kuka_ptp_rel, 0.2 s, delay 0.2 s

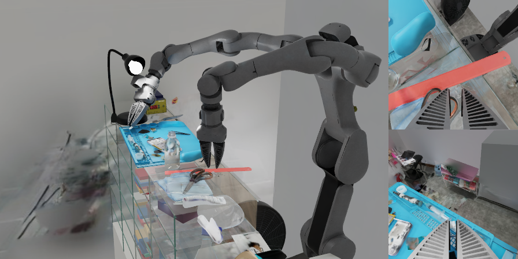R joints 30 -58 -121 -49 84 -23 50, 718 -398 52, 56 47 -68, 52 -84 -16, 11. L joints -47 24 136 -70 -46 -10 -71, 546 98 40, -11 -17 -98, -81 59 -1, 22. Camera 1191 1560 768, -34 -87 -35, -93 36 0

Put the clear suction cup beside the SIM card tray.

R: PTP_REL {A1 1.25, A2 -0.72, A3 -0.93, A4 -1.89, A5 -3.53, A6 3.72, A7 4.51}
R: GRIP(5.7)
L: PTP_REL {A1 -0.82, A2 -1.98, A3 3.97, A4 0.70, A5 -2.78, A6 -2.09, A7 1.83}
L: GRIP(23.1)
